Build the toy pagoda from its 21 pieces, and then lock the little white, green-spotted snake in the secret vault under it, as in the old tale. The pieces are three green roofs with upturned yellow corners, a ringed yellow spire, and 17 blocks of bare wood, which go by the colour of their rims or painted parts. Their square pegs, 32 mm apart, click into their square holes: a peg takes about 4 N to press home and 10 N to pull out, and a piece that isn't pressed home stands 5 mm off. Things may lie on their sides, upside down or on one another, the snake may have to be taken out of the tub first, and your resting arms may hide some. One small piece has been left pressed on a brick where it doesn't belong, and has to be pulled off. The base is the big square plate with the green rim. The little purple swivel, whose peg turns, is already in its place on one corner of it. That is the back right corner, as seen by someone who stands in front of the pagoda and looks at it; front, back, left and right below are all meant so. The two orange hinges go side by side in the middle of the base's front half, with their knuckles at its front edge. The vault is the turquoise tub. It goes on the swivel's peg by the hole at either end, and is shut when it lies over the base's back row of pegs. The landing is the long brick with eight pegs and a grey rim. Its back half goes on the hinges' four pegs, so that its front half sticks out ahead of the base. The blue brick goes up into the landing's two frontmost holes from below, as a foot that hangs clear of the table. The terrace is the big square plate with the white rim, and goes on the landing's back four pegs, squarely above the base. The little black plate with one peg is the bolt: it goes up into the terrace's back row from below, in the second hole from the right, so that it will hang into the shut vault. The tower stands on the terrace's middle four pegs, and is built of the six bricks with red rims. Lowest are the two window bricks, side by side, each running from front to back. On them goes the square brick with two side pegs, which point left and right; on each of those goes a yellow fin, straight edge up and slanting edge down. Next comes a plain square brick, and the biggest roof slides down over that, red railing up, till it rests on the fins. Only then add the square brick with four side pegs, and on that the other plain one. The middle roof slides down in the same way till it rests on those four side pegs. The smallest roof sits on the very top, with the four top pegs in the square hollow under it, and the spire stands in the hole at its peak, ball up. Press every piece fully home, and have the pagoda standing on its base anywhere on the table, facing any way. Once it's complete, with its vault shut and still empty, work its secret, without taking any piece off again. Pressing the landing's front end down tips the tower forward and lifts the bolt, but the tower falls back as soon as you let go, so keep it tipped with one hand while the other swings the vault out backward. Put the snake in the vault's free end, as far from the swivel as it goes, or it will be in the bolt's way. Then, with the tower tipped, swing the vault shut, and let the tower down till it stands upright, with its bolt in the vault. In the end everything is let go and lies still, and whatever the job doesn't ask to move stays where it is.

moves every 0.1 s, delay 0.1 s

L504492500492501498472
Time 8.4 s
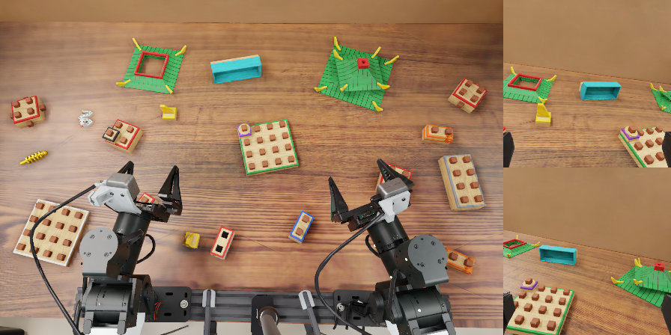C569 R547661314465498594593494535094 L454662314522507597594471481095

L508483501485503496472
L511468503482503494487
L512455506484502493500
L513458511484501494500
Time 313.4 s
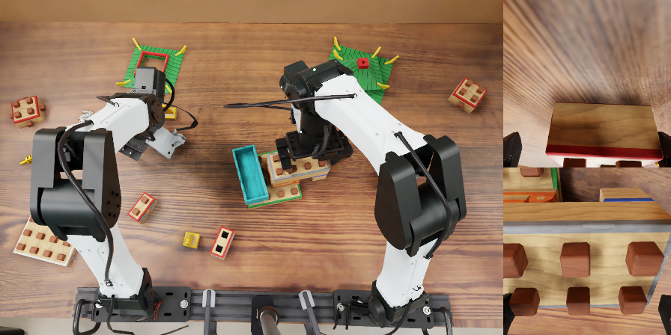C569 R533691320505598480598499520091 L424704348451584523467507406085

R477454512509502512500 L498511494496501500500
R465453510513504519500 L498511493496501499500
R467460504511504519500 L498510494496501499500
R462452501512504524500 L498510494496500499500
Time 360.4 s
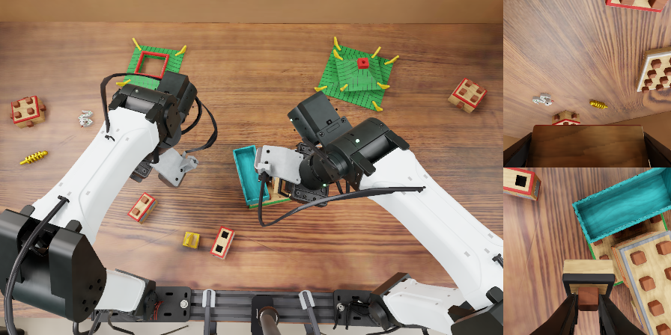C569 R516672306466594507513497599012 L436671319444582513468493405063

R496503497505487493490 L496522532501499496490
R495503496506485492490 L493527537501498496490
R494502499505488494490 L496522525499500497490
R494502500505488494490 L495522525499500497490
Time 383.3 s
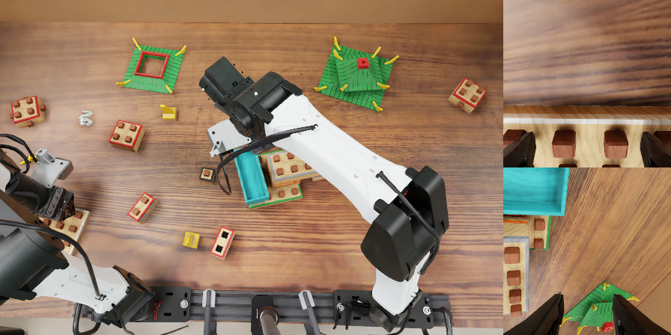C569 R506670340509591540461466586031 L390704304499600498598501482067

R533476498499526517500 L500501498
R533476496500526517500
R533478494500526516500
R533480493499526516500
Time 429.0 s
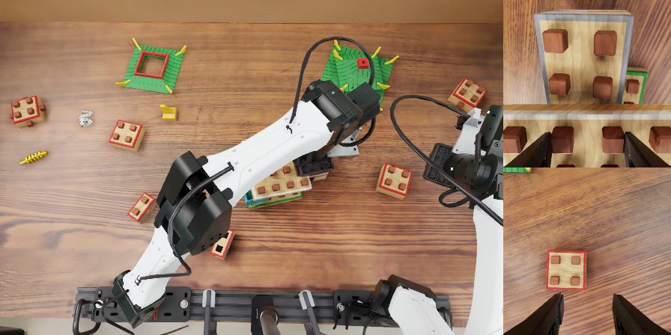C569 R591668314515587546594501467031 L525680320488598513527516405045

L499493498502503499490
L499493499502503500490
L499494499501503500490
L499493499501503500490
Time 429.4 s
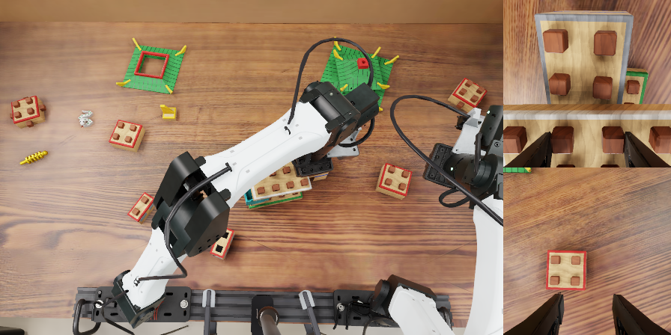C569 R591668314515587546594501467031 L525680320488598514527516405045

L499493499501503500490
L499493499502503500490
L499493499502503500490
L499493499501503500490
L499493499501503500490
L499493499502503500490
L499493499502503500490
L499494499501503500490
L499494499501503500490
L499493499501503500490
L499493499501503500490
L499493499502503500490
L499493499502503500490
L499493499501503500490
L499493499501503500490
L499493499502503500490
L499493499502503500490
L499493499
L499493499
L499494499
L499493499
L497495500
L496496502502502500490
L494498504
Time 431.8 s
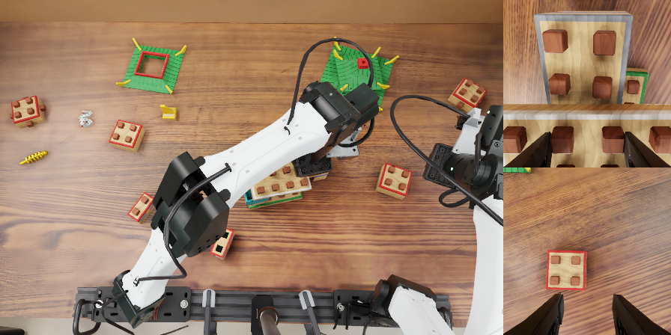C569 R591668314515587546594501467031 L525680320489598514526517405045

L493499505
L492499506
L492498506
L491498506
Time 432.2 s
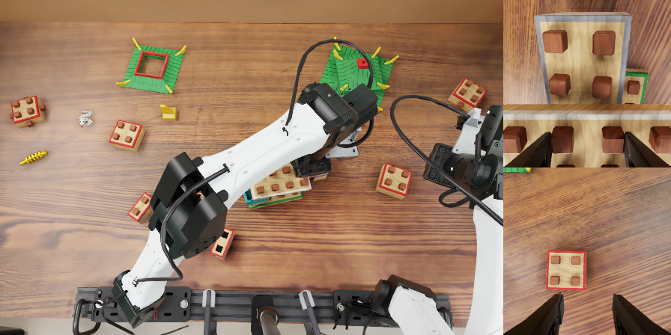C569 R591668314515587546594501467031 L525680320490598515525517405045

L491497507502500501490
L491497507
L491497507
L491497507
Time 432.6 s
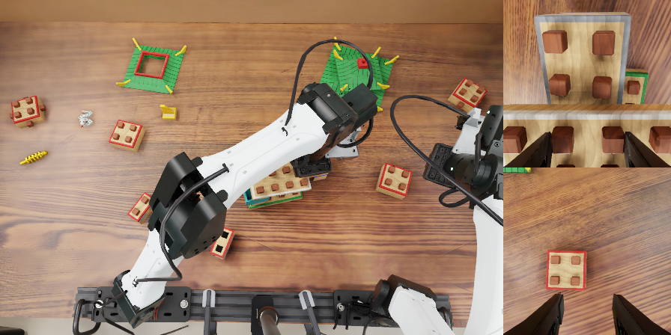C569 R591668314515587546594501467031 L525680320490598515525517405045

L491497507
L491497507
L491497507
L491497507
L491497507
L491497507
L491497507
L490496508
L488495510503499502490
L489495510503500502490
L489495510503500502490
L489495509503500502490
L489495509503500502490
L489495509503500502490
L489495509503500502490
L489495509503500502490
L489495509503500502490
L489495509503500502490
L489495509503500502490
L490495508503500502490
L491495507503500502490
L493496506503500502490
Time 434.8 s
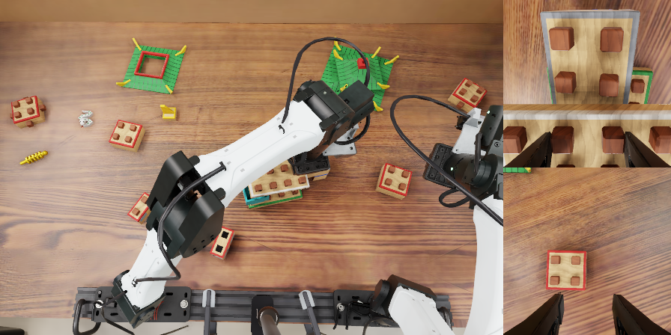C569 R591668314515587546594501467031 L524680322490598515525517405045

L495496504503500502490
L498494503
L498494502
L498494502
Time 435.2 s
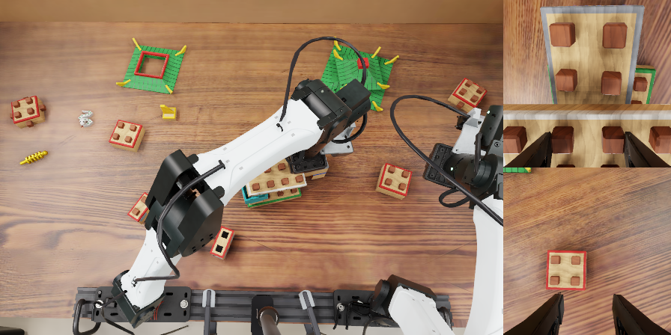C569 R591668314515587546594501467031 L522681322489598515526517405045

L498497502500501497490
L498501501497501494490
L497502501495501492490
L497502501494500491490
L497503500494500491490
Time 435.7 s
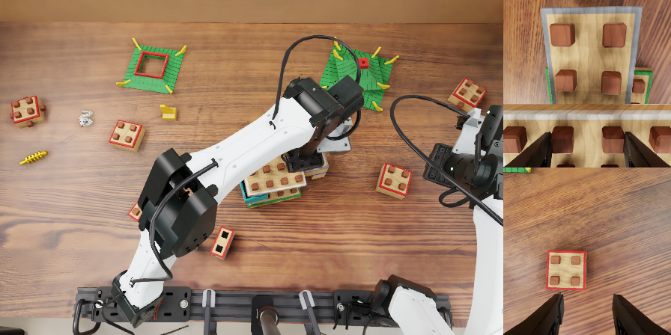C569 R591668314515587546594501467031 L522681323495599512527513404045

L497503500494501492490
L497503499494501492490
L497503499494501493490
L497504498494501495490
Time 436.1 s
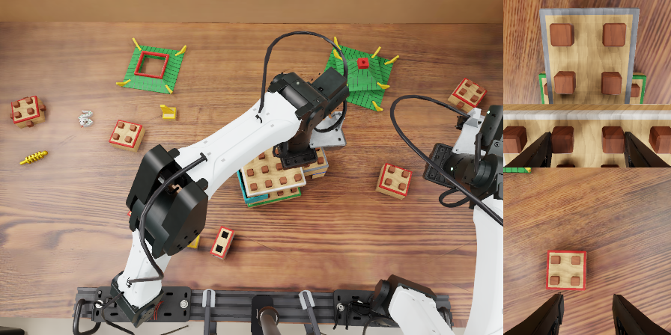C569 R591668314515587546594501467031 L521682323505600506528504404045

L497505497495501497490
L497507496496501499490
L497509496497501501490
L495514494496501503490
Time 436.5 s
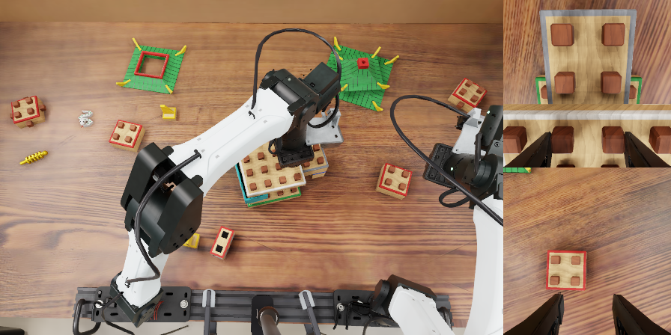C569 R591668314515587546594501467031 L521682323509600503528500404045

L494520493494501504490
L492524491493501506490
L491529490492501507490
L490533489491501508490
L489536488490501509490
L488539487490501509490
L489539487490501509490
L488540487489501510490
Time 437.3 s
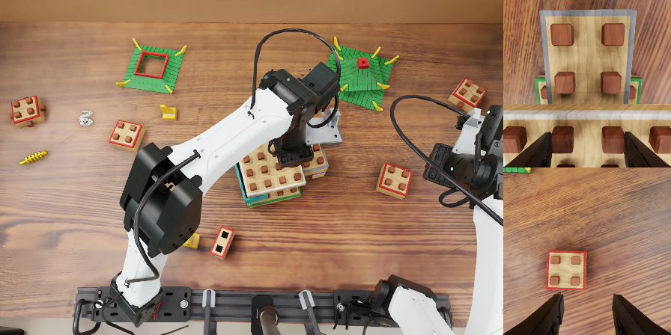C569 R591668314515587546594501467031 L521682323510599503528500404045

L488542487489501510490
L487545486488500511490
L487547486488501511490
L487546486488501511490
L487546486488501511490
L487546486488500511490
L487546486488501511490
L486546486488501511490
L487546486488501511490
L487546486488501511490
L487546486488501511490
L486546485488501512490
L485549485487501512490
L485552485487500512490
L485555484486500513490
L483558483486501513490
L483560482485501514490
L482561481485501514490
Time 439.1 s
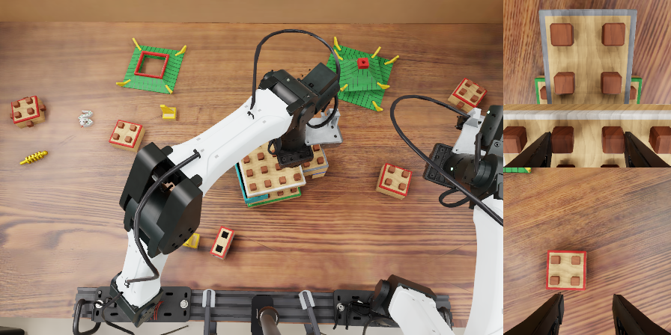C569 R591668314515587546594501467031 L521682323510599502528500404045

L481562481485501515490
L481560480484501515490
L480562479484500516490
L481561480484500515490
L481561480485500515490
L481562480485500514490
L481563480485500515490
L500500500500500500490
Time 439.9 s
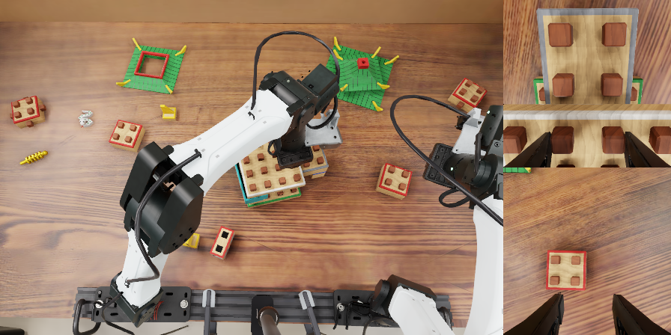C569 R591668314515587546594501467031 L521683323510599502528500404045

L500500500
L498509498498500502490
L498509498498500502490
L498509498498500502490
L498509498498500502490
L498509498498500502490
L498509498498500502490
L498509498498500502490
L498509498498500502490
L498509498498500502490
L498509498498500502490
L498509498498500502517
L498509498498500502517
L498509498498500502515
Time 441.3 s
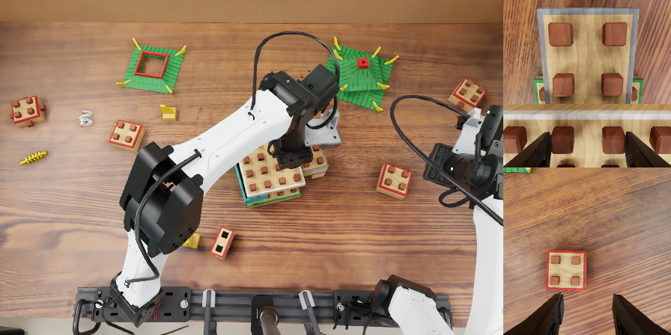C569 R591668314515587546594501467031 L520684324509600502528500404054

L504504496
L504504496
L504504496
L506496497499501499500
L507487497499501498500
R487501505501494500540 L505474498500501497500
R475501510502489500540 L505460500501501496500
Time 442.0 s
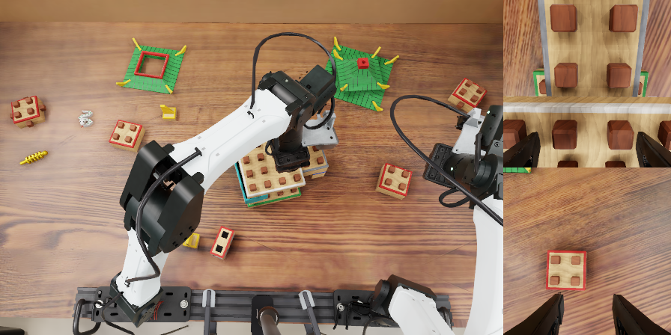C569 R591668314515587546594501467041 L519684323506600501529499404061

R463502513503484499533 L508461512504496489500
R457505511503482500515 L508469522507492484500
R463506507502485500507 L505477520505491484500
R463505504502485500500 L502477514503490482500
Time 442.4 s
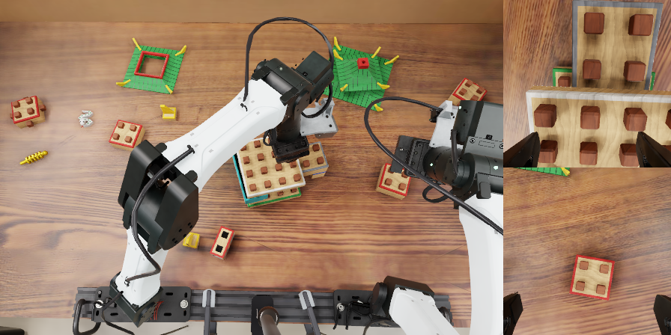C569 R580668319508585551599501483084 L518679329510599505533501406061

R460503504503483500500 L503474512503489480500
R463503502503485500500 L504471510503490480500
R462504500503485500500 L502469510504490480500
R458504498503483500500 L502469511504490479500
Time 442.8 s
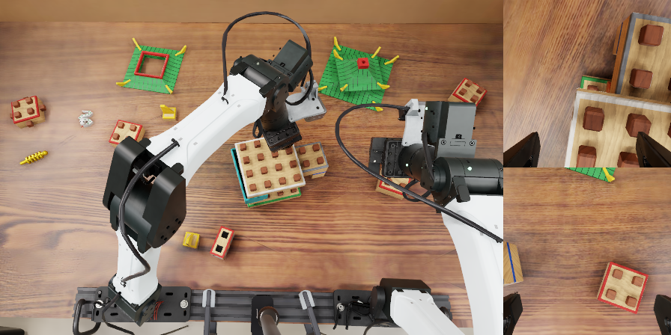C569 R568669322499584555600501500085 L516680336521597511544500410061

R462504497502485500500 L502470509503491480500
R462504494502485500500 L500468510504491479500
R460504492503484501500 L499468511505492478500
R463504491502485501500 L499467508504493480500
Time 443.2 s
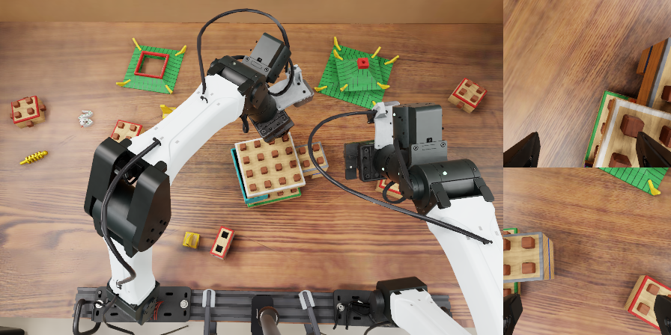C569 R555670323489582556598501518085 L514678343533592519554497416061

R463504489502485501500 L497465508504493479488
R460505488503483501500 L497464508505493478488
R463506487502484501500 L497464506505494479494
R464508483502484501500 L495463505506494480500
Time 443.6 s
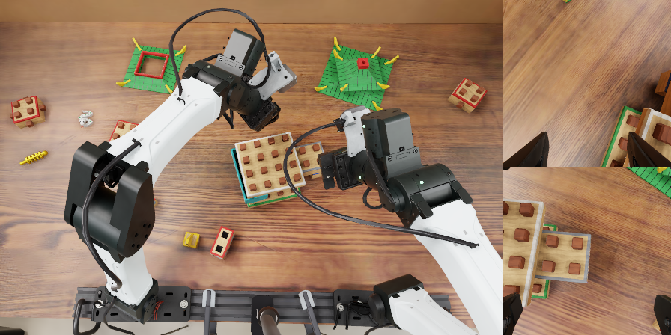C569 R542670322479580556594501535085 L509676350544586527562493422050

R462510481503483501500 L494462506507495479500
R463511480502484501500 L493462504506496480500
R465512478502484501500 L491461503507496480500
R465513476502484501500 L490460502508496479500
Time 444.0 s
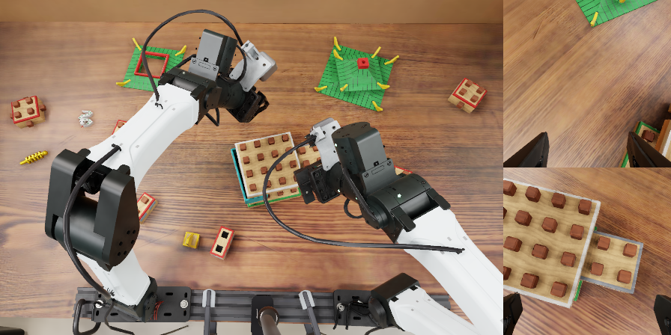C569 R529673318468578554586501550085 L504672356552576538569488428050

R468514475502484501500 L490460500508497480500
R470514473502484501500 L488459498508498480500
R470514471502484501500 L487459496509499480500
R471513470502484501500 L487460494509499481500
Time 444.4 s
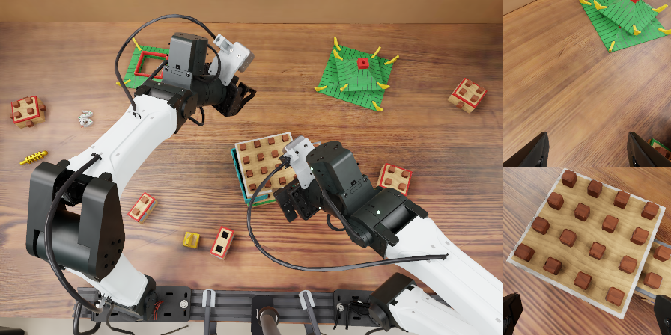C569 R517677311457575550576501565085 L497667360559564549573484433050

R473514468502484501500 L485459491510500481500
R475514466502483501500 L484458489511501481500
R477514467502484501500 L484459487511501482500
R479513465502484502500 L483459482511502483500
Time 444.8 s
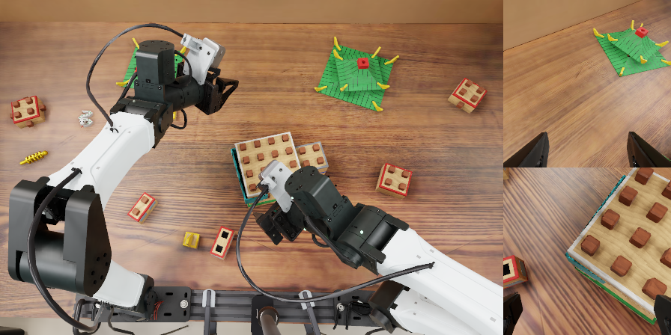C569 R506681302447573543563500577085 L487661361564549560575480437050

R480514462502483502500 L482459478512503483500
R482513462501484501500 L482461477513504484500
R484515465501485501500 L483462472513505485500
R484517467501485501500 L483465466513506487500
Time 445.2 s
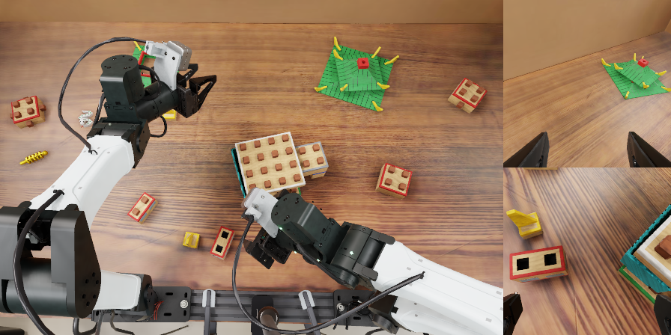C569 R498684291438571535549500587085 L477654359566531569575478438050

R487521467501486500500 L483465464514506488500
R490526477500490499500 L486467460515507490500
R493528488500494498500 L489472456514508491500
R495529495499497497500 L490476453513508493500
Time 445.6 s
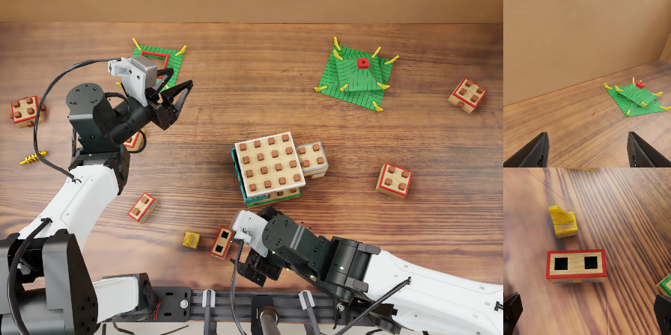C569 R492689284432568529539500592085 L466648351566512574575481437050

R498522494499497497500 L497480464509509495500
R500514493499497497500 L502483464508509497500
R501508493500497498500 L504485464508509498500
R500506494500497499500 L503486462509508499500
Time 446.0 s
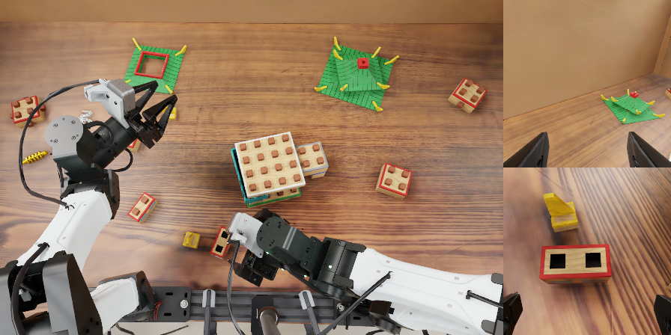C569 R491694284433569528539500592085 L460645342567501575574484434050

R501505494500497499500 L504486467508508500500
R502506494500497498500 L506489472506508500500
R502506494500497498500 L511489482505507500500
R502506494500497498500 L515489490504507500500
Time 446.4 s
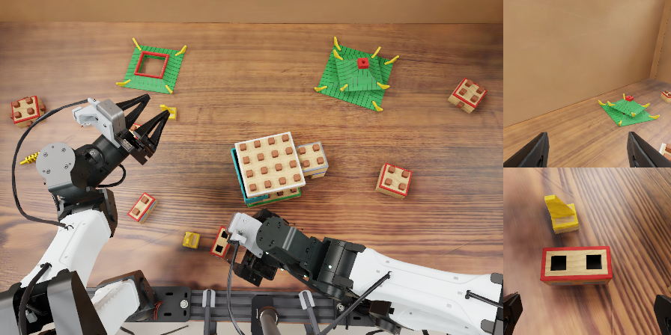C569 R490694284433569528539500592085 L458644334567495574573488433050

R502506494500497498500 L516489495503506501500
R502506494500497498500 L517489497503506501500
R502506494500497498500 L516489499503505501500
R502506495 L515487501504504501500
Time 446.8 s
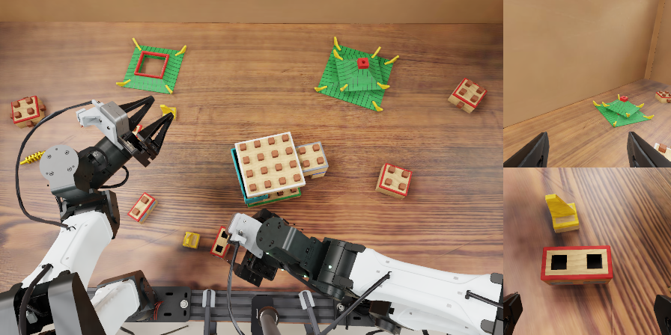C569 R490694284433569528538499593085 L461644333569495572571488431050

R501504496 L512487502504503501500
R500502498 L510487501504503501500
R500502498 L507485500505503502500
R500502498 L507485499505503502500
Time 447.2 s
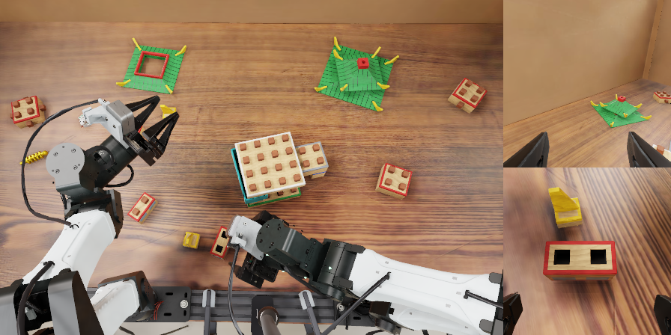C569 R491695283433569527536499593085 L462644334569495572571487431050

R500501498 L507485498505503502500
L507485498505503502500
L507484498505503502500
L507485498505503502500
L508484498505504502500
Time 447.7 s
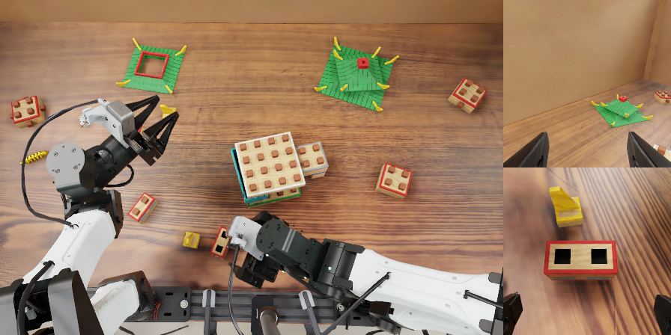C569 R491695283433570527536499593085 L462644334569495572571487431050

L508484498506504502500
L508484498506504502500
L508484498505504502500
L508484497505504502500
L508484497505504502500
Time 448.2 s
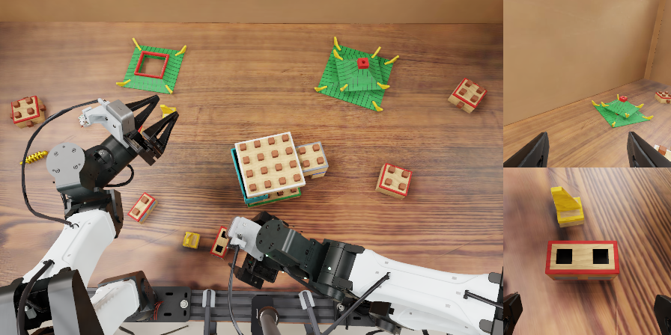C569 R490695283433570526536499593085 L462644334569495572571487431050

L508483497505504502500
L508483497505504502500
L508483497506504502500
L508482497506504502500
L508482497506504502500
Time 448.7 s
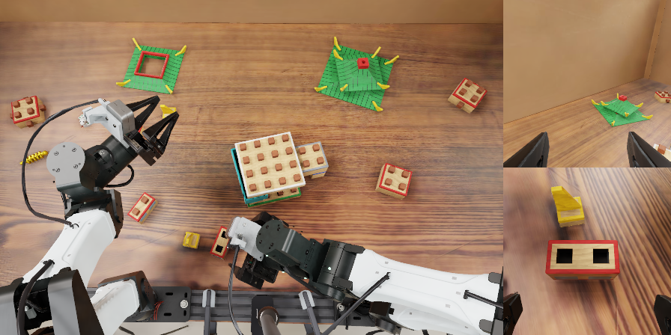C569 R490695283433570526536499593085 L462645334569496572571486431050

L508482497506504502500
L508482497506504502500
L508482497506504502500
L508482497506504502500
L507483497506503502500
L505486497505503502500
L503491498503502501500
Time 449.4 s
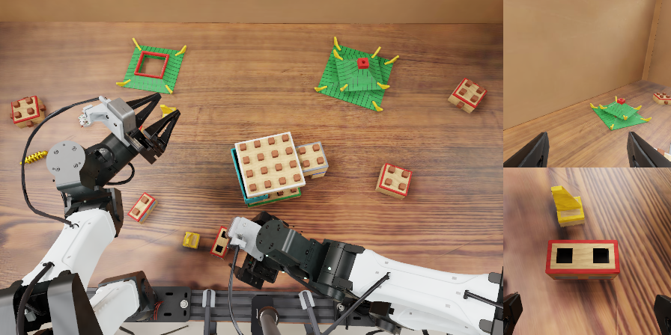C569 R491695283433570526536499593085 L463642334570494571570488430050

L502494499502502501500
L502495499
L502495499
L502495498
L502495498
R493507501 L502495498
R486514502 L502495498
R481518504500500501500 L502495498
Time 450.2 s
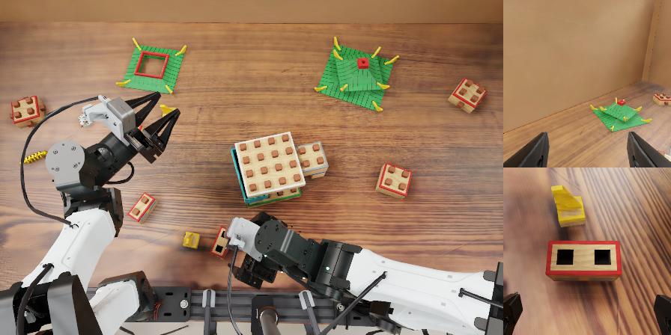C569 R489697283433570526535499594085 L463642334570493571570489430050

R482517505 L502496498
R485513505 L502498499
R490506504
R489501505
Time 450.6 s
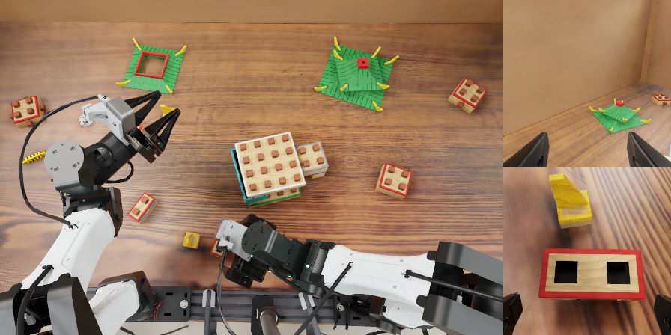C569 R485704283434571524534500594085 L464641334571493570570490429050

R487499507501501503500
R486500507501501503500
R486497508501501503500
R486493508502501504500
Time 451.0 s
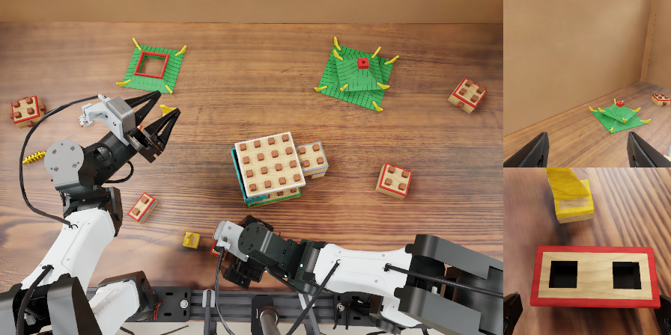C569 R484708283435572524534500594085 L464641334571493570569491429050

R484492508502501504500
R483492509502501504500
R482493509502501504500
R484491508502501505500
